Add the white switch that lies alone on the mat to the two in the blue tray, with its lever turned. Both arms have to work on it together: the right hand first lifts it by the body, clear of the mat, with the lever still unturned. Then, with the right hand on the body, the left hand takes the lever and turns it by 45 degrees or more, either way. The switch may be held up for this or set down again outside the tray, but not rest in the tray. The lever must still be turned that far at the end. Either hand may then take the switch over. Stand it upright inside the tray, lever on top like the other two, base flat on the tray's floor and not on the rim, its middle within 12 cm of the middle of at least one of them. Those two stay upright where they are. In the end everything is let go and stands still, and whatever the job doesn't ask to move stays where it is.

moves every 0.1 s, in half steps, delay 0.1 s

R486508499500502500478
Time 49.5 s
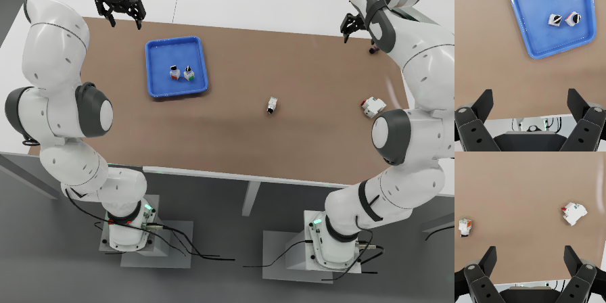C564 R620693449505600499599495485087e612640332 L422687460502600494599497484087e411642348

R470518497500502500478
R445532495500506502479
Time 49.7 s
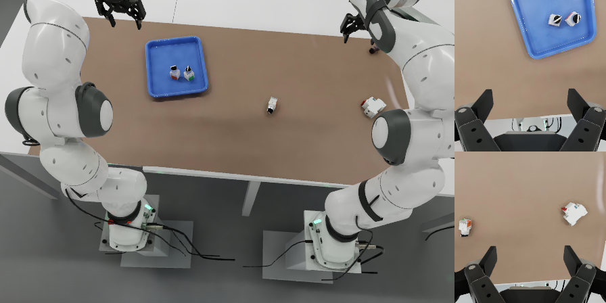C564 R619693449505600499599495486078e612640332 L422687460502600494599497484087e411642348

R427546495502508502500
R423548493502508502500
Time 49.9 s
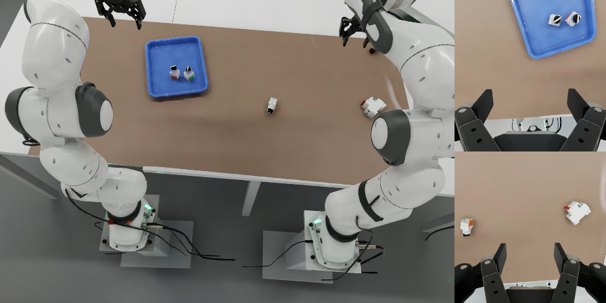C564 R616695449505600498599495485065e612640332 L422687460502600494599497484087e411642348

R421552489502508502500
R420552487504510504500
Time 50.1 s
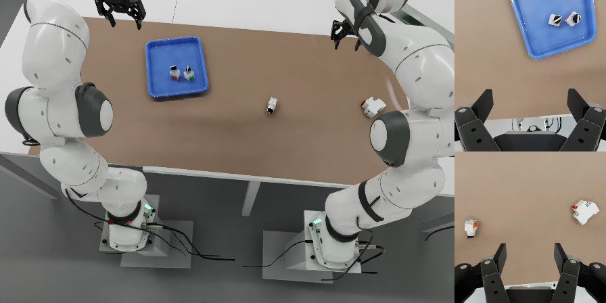C564 R610699449505600498598495484065e611640332 L422687460502600494599497484087e411642348

R420550485504510504500
R420554483505510506500
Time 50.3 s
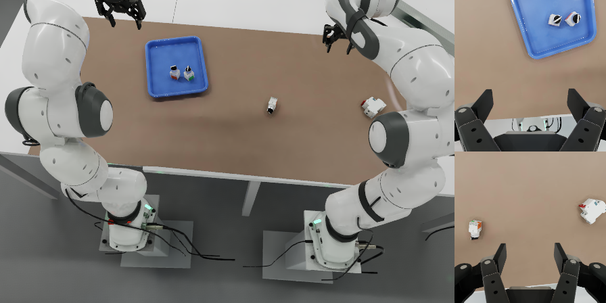C564 R603705449505600498598494482065e610640332 L422687460502600494599497484087e411642348

R420554481505510506500
R420554481505512506500
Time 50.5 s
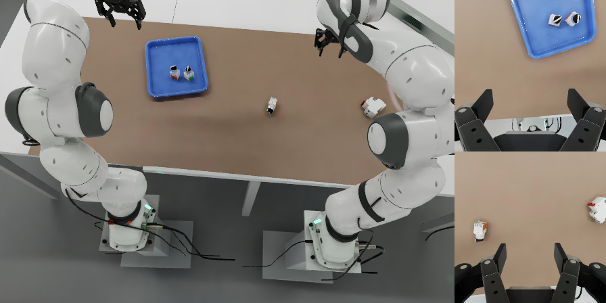C564 R599708449505600498598495480065e609640332 L422687460502600494599497484087e411642348

R422556479505512506500
R424558481505512506500
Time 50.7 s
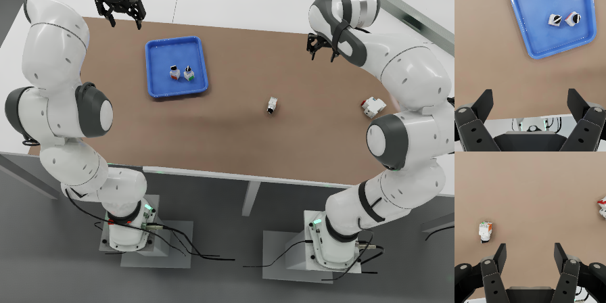C564 R593712448505600498597495478065e609640332 L422687460502600494599497484087e411642348

R426560481503510506500
R428564483503510506500
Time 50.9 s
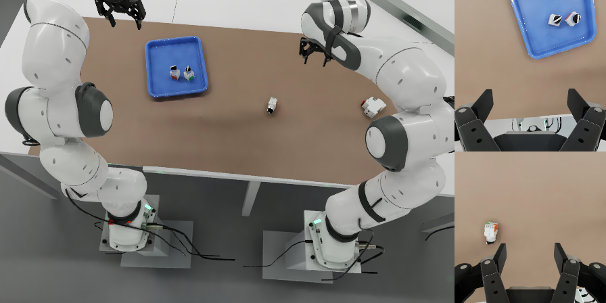C564 R587717447504600499597495476065e608640332 L422687460502600494599497484087e411642348

R428568487503512506500
R429570491503512506500
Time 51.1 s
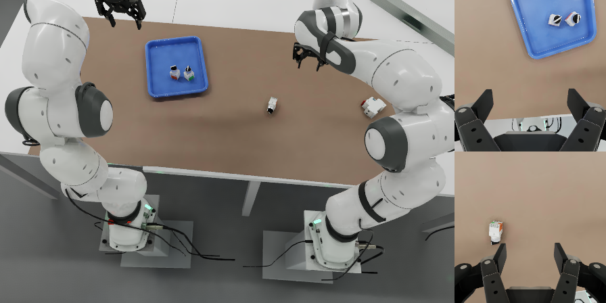C564 R582722446504600499597496475065e607640332 L422687460502600494599497484087e411642348

R431576492503512506500
R433578494503510506500
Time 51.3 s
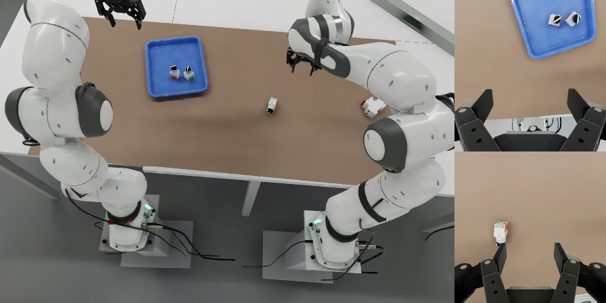C564 R576728445503600499596497472065e606641332 L422687460502600494599497484087e411642348

R437580496503510506500
R441582495501512506500
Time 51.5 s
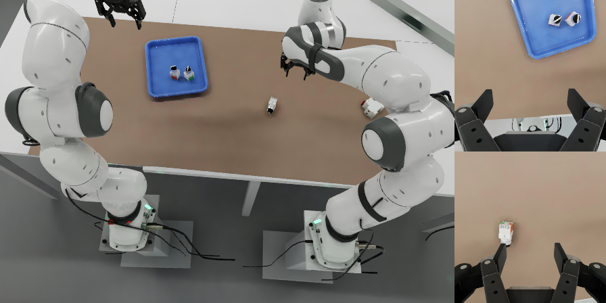C564 R573733445503600500596497471065e605641333 L422687460502600494599497484087e411642348

R445584495501512506500
R451580494501512506500
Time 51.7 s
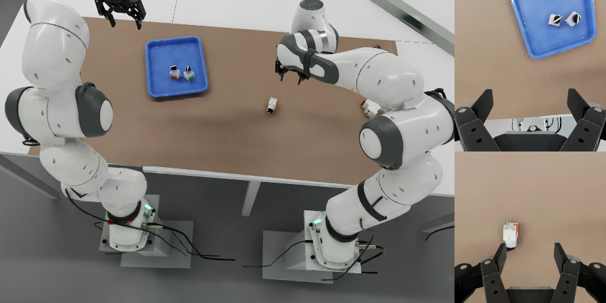C564 R569739444503600500595497469065e605641335 L422687460502600494599497484087e411642348

R462560498501508506500
R470550497500508504500
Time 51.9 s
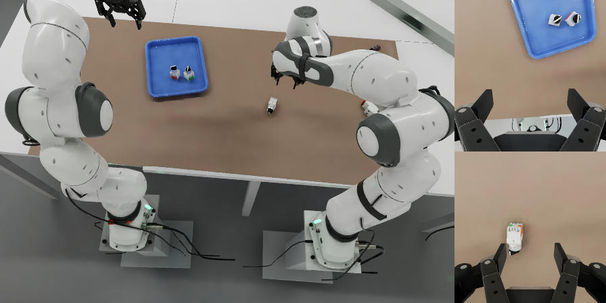C564 R566746444502600499594498467065e603642338 L422687460502600494599497484087e411642348

R476542498502508504500
R478538498502508504500
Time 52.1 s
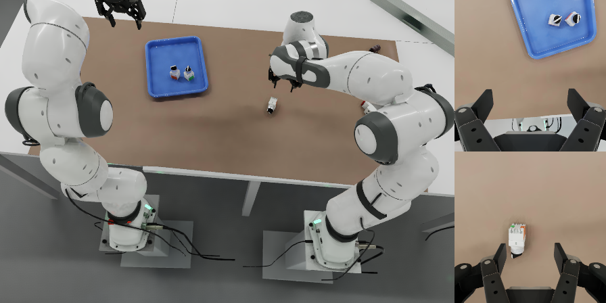C564 R565749444502600499594498466065e603643339 L422687460502600494599497484087e411642348

R480536498502506504500
R482532498502506504500
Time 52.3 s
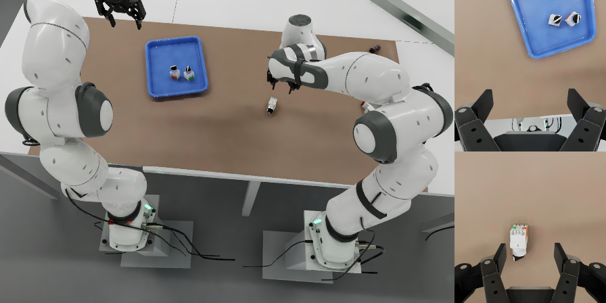C564 R564752443502600500594498465065e603643340 L422687460502600494599497484087e411642348

R484524499502506504500
R486520499502506504500
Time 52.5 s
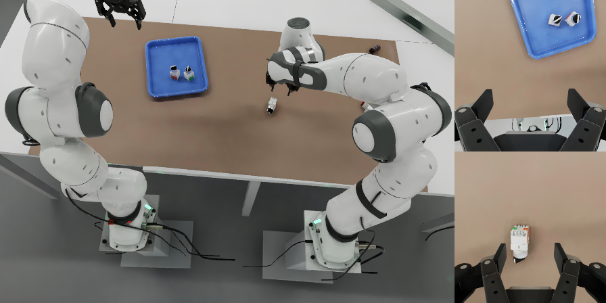C564 R563754443502600500594498465065e602643340 L422687460502600494599497484087e411642348

R486518499500506504500
R486520499500506504500
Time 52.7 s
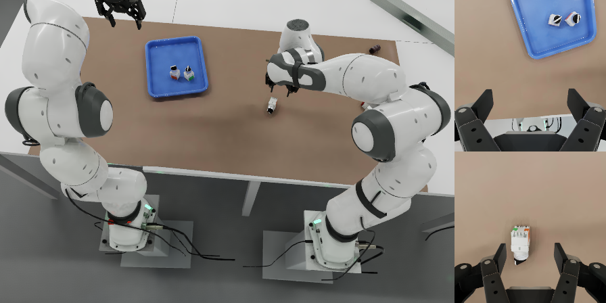C564 R563755443501600500593499464065e602643341 L422687460502600494599497484087e411642348

R486522499500506504500
R486518499502504504500
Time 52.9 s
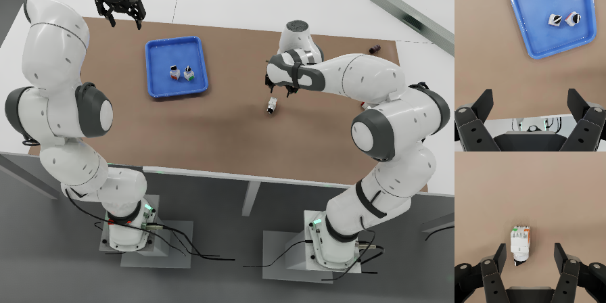C564 R562756443501600500593499464065e602644341 L422687460502600494599497484087e411642348

R488514499
R488508499
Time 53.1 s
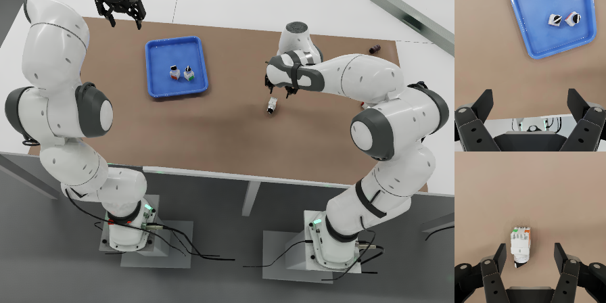C564 R562758443501600500593499464065e602644342 L422687460502600494599497484087e411642348

R490504501
R490502501
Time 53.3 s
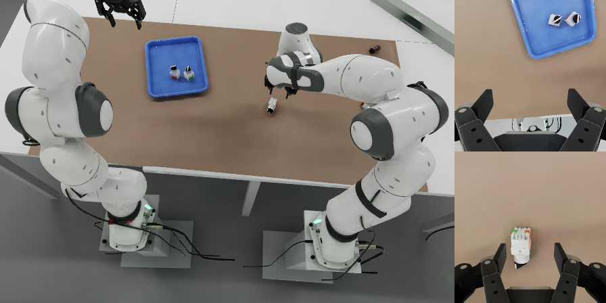C564 R562758443501600500593499464065e602644342 L422687460502600494599497484087e411642348

R490502501
R492502499
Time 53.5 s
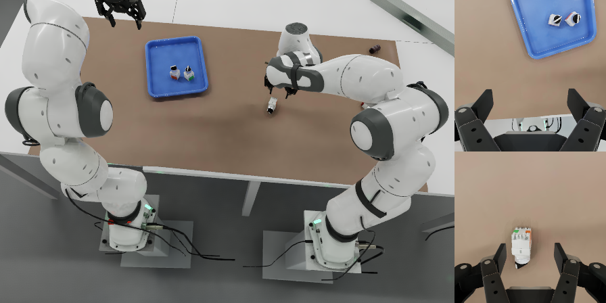C564 R562758443501600500593499464065e602644342 L422687460502600494599497484087e411642348

R494502499
hold
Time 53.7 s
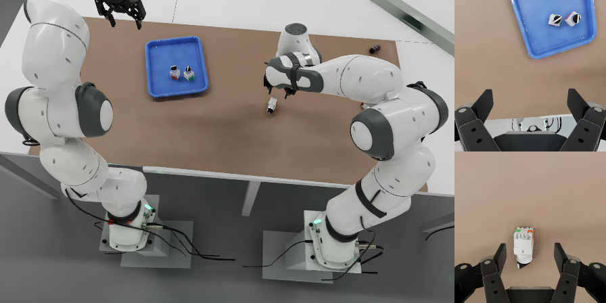C564 R561758443500600501593500463065e602644342 L422687460502600494599497484087e411642348

hold
hold
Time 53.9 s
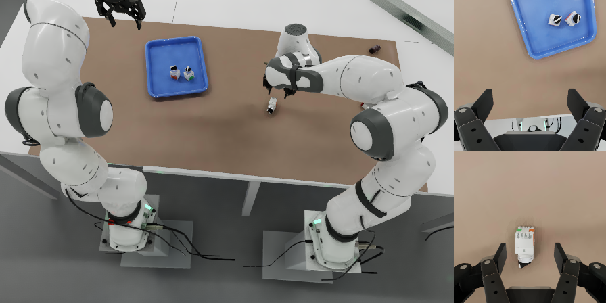C564 R560759443500600501593500463065e602644342 L422687460502600494599497484087e411642348

R504498502
hold
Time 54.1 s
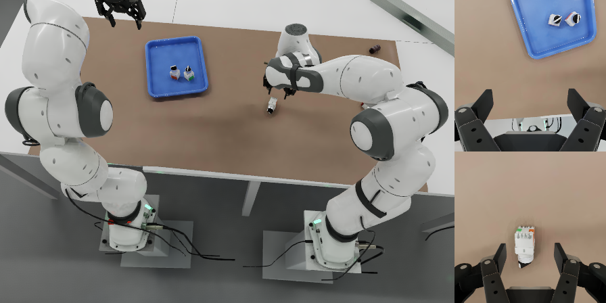C564 R561759443500600501593500462065e602644342 L422687460502600494599497484087e411642348

hold
hold
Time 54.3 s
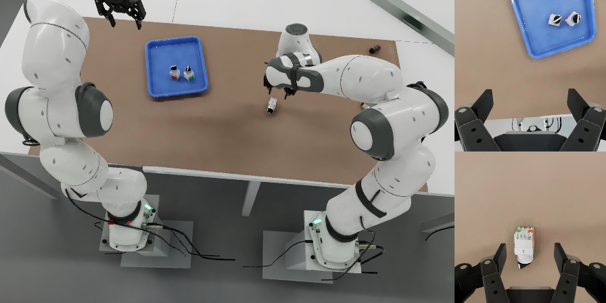C564 R561759443500600501593500462065e602644342 L422687460502600494599497484087e411642348

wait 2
R491508495
R481518490
R481534490
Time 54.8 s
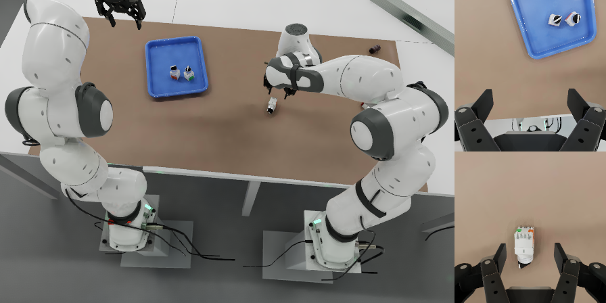C564 R560759443500600501593500462065e602644342 L422687460502600494599497484087e411642348

R485546491500502500500
R489550495
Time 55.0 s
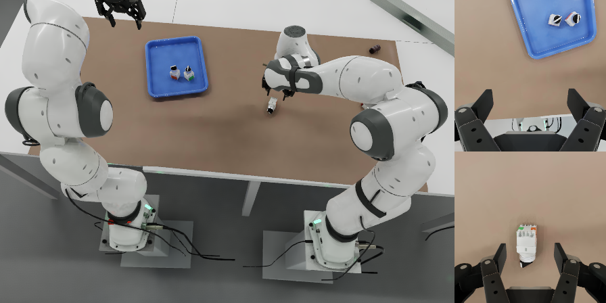C564 R559761442499600501593501463065e601644342 L422687460502600494599497484087e411642348

R494540499
R496534500
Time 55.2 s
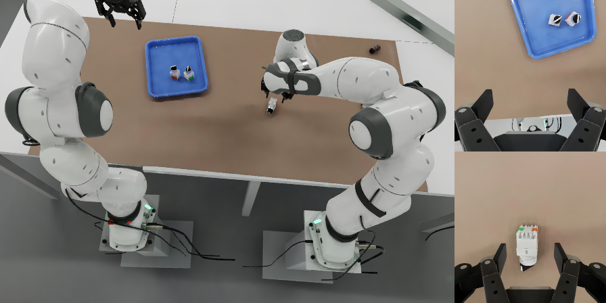C564 R559764441499600501593501462065e601644343 L422687460502600494599497484087e411642348

R496528500
R496524500
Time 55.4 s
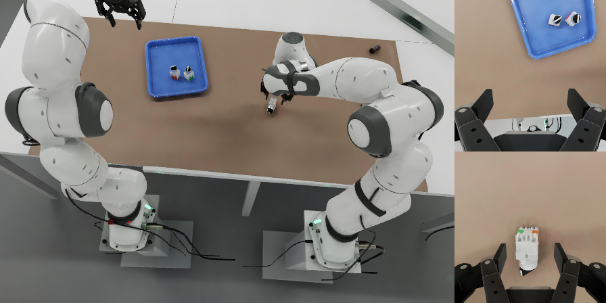C564 R558766441499600500593501462065e601645344 L422687460502600494599497484087e411642348

R496524500
R496524500
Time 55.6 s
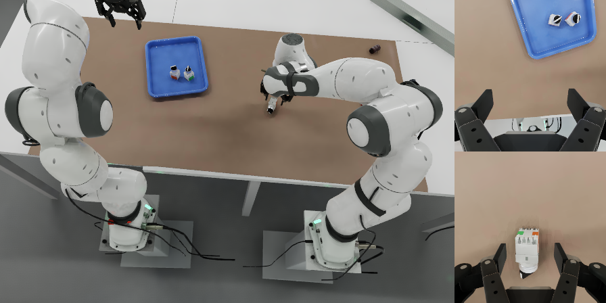C564 R558768441499600500592501462065e600645345 L422687460502600494599497484087e411642348

R496526502
R498524502
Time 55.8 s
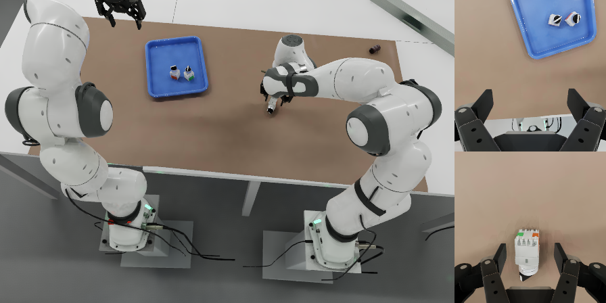C564 R558769441499600500592501462065e600646346 L422687460502600494599497484087e411642348

R498518502
R498512500
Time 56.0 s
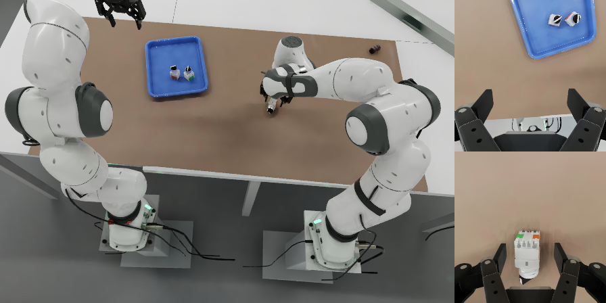C564 R558770441499600500592501462065e600646346 L422687460502600494599497484087e411642348

R498508500
R498506500
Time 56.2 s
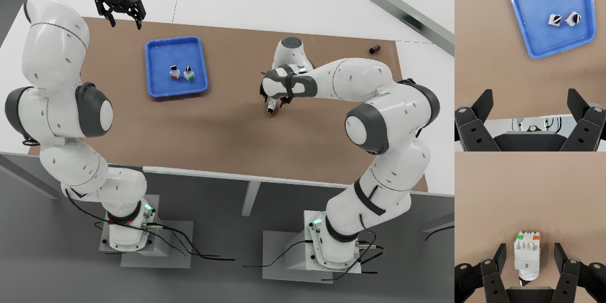C564 R558771441499600500592501462065e600646347 L422687460502600494599497484087e411642348

R498504502
R498504500
R498504500
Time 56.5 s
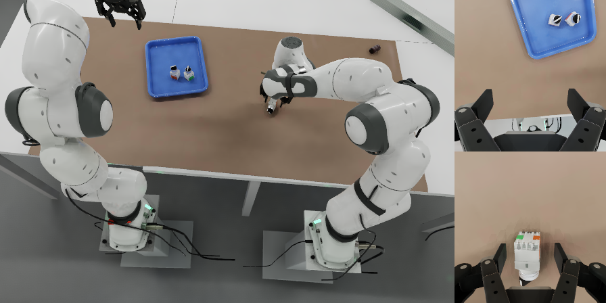C564 R558771441499600500592501462065e600646347 L422687460502600494599497484087e411642348

R500504502
R502504504
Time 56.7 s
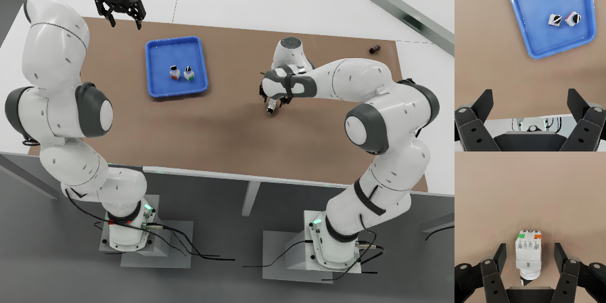C564 R557771441499600500592501462065e600646347 L422687460502600494599497484087e411642348

R506502503
R509502505
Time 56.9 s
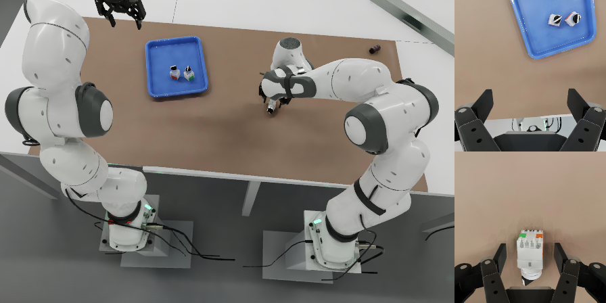C564 R557771441499600500592501462065e600646347 L422687460502600494599497484087e411642348

R506500503
R502498502
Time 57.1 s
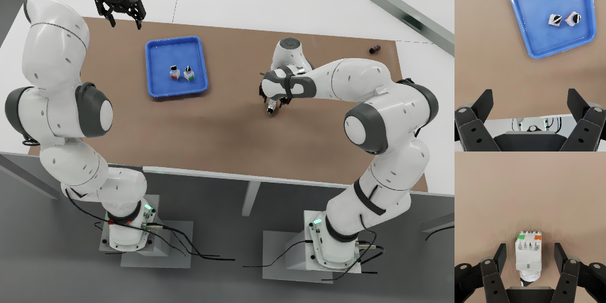C564 R558772441499600501592501462065e600646347 L422687460502600494599497484087e411642348

hold
hold
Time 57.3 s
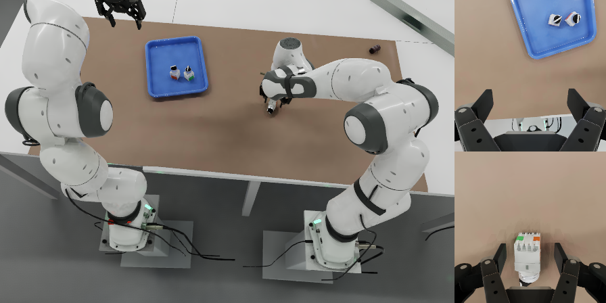C564 R558772441500600501592501462065e600646347 L422687460502600494599497484087e411642348

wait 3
R500498502500500500460
R500498502500500500460
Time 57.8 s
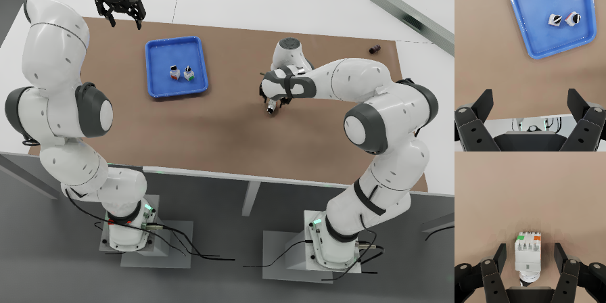C564 R558772441500600501592501462065e600646347 L422687460502600494599497484087e411642348

R500498502500500500460
R500498502500500500460
